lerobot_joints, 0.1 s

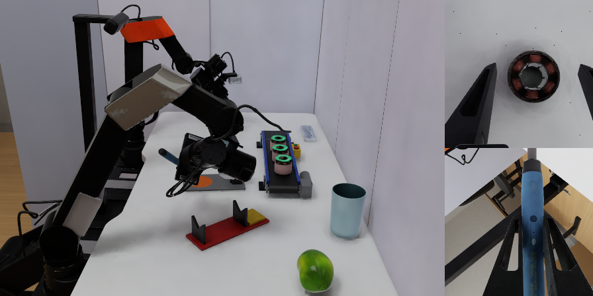R joints 11 116 -87 84 55 -5, 222 -145 120, -43 75 -51, -18 -62 -76, 15. L joints 9 90 -37 -11 -2 0, 346 389 59, 66 10 -75, 16 -99 0, 63. Camera 354 -1099 573, -3 92 -40, 100 4 0
{"right_j1.pos": 11.0, "right_j2.pos": 116.1, "right_j3.pos": -86.6, "right_j4.pos": 84.1, "right_j5.pos": 54.7, "right_j6.pos": -5.4, "right_grip.pos": 16, "left_j1.pos": 9.0, "left_j2.pos": 90.0, "left_j3.pos": -36.5, "left_j4.pos": -11.0, "left_j5.pos": -1.9, "left_j6.pos": 0.1, "left_grip.pos": 67}

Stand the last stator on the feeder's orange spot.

{"right_j1.pos": 11.0, "right_j2.pos": 116.1, "right_j3.pos": -86.6, "right_j4.pos": 84.1, "right_j5.pos": 54.7, "right_j6.pos": -5.4, "right_grip.pos": 0, "left_j1.pos": 9.2, "left_j2.pos": 94.7, "left_j3.pos": -33.0, "left_j4.pos": -17.6, "left_j5.pos": -2.3, "left_j6.pos": 0.2, "left_grip.pos": 67}
